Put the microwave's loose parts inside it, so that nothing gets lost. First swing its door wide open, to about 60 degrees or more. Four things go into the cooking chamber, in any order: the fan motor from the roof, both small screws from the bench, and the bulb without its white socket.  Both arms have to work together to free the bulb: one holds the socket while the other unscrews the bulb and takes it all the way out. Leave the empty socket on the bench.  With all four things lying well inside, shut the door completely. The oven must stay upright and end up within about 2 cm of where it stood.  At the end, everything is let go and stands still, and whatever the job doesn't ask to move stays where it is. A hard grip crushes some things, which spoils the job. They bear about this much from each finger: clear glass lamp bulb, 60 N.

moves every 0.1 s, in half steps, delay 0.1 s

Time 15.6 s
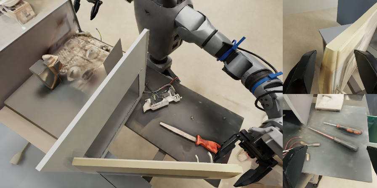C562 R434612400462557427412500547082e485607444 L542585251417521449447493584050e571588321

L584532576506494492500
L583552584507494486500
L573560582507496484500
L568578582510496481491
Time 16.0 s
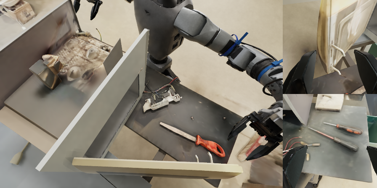C562 R434612400462557427412500547082e485607444 L556594264420529448443491582050e579593332

L564588580512496477491
L561596579514498476488
L560600578515500474493
L561606579517504473489
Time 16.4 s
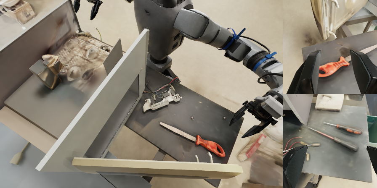C562 R434612400462557427412500547082e485607444 L567609277425542449441492580037e582598345

L562608584518504472493
L562604581520504473493e505498543
L557596578518504475500e503496534
L547578563513504481500
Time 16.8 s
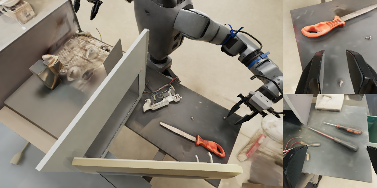C562 R434612400462557427412500547082e485607444 L576627290432558456442494581027e582600353

L539564553511500488500
L527540535506498492500
L518520524506496495500
L512508514e504490507
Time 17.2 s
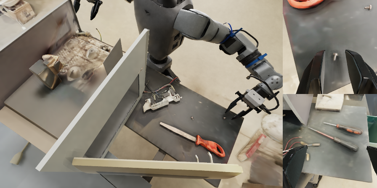C562 R434612400462557427412500547082e485607444 L580636297435564460443494582026e582601355

L509504511
L506502508
L507500505
L507500505
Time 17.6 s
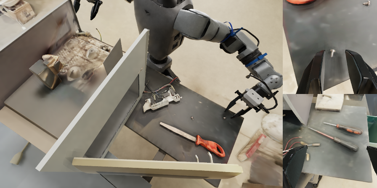C562 R434612400462557427412500547082e485607444 L581637298435566461443493582026e582600356

L505500503
L504502502
hold
hold
